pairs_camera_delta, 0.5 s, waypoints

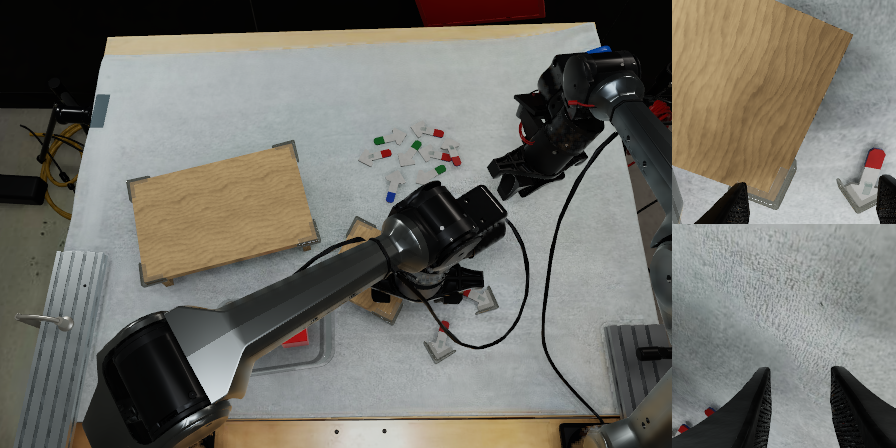R 263 -51 838, -25 52 82, 91 -16 38, 29. L 101 91 755, 2 36 93, 100 2 -3, 60. Camera 837, -2 -36 -93

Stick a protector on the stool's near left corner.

R: position x=+5 y=-10 z=-2 rotation rx=-1.2 ry=-3.5 rz=-1.4 grip=+1 | L: position x=+44 y=+68 z=-4 rotation rx=+0.6 ry=+4.6 rz=+10.7 grip=+1
